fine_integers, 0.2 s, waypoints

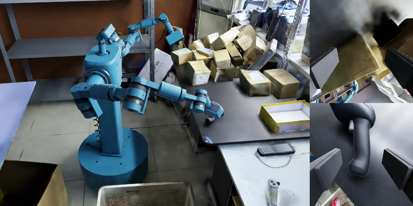R 687 -301 68, 29 52 -80, 84 -55 -5, 58. L 489 635 61, 52 -59 -62, 85 26 47, 68. Camera 501 -1558 992, -9 82 -56, 99 11 0
68705,-30142,6805,-23823,-12628,-7525,5768,48949,63509,6053,15079,16546,-1151,6762

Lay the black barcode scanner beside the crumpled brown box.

69213,-29434,4842,-23768,-12620,-7511,5746,49801,62640,4424,15331,15965,-1929,6816
